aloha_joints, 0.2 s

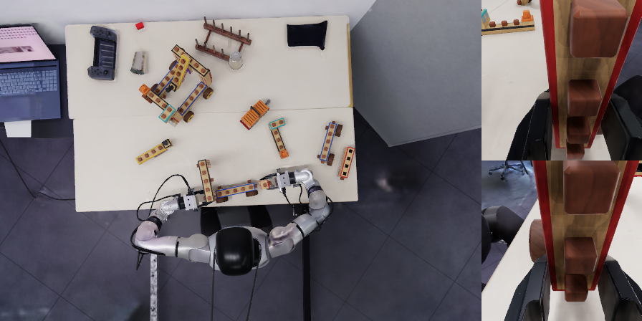R joints -53 -64 98 26 75 -57 69, 203 -116 59, -11 95 -28, 99 13 3, 31. L joints -45 91 -93 -11 -54 -49 -35, 173 98 94, 12 -96 -26, -99 -12 -2, 31. Camera 240 -24 1505, 5 -1 -100, -9 -100 0
[-0.778, 1.596, -1.627, -0.187, -0.944, -0.857, -0.614, 0.38, -0.933, -1.114, 1.717, 0.460, 1.303, -0.997, 1.198, 0.38]

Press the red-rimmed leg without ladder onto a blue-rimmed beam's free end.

[-0.778, 1.596, -1.627, -0.187, -0.944, -0.857, -0.614, 0.00, -0.936, -1.123, 1.728, 0.424, 1.268, -0.997, 1.154, 0.00]
